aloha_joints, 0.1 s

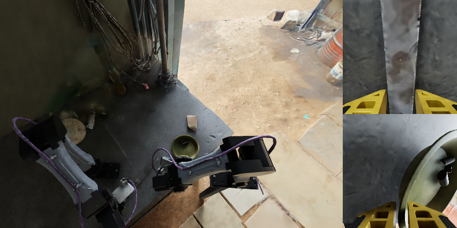R joints 101 98 49 -55 37 20, 59 -82 39, 63 -8 -77, 77 -6 63, 8. L joints -139 78 35 -47 1 -105, -141 192 17, -1 1 -100, -56 -83 -1, 24. Camera -154 -41 835, 50 3 -87, 6 -100 0
[-2.424, 1.361, 0.603, -0.814, 0.017, -1.831, 0.26, 1.756, 1.714, 0.859, -0.958, 0.645, 0.353, 0.08]

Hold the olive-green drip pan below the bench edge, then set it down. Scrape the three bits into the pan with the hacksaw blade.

[-2.424, 1.361, 0.603, -0.814, 0.017, -1.831, 0.00, 1.752, 1.721, 0.820, -0.881, 0.651, 0.317, 0.00]
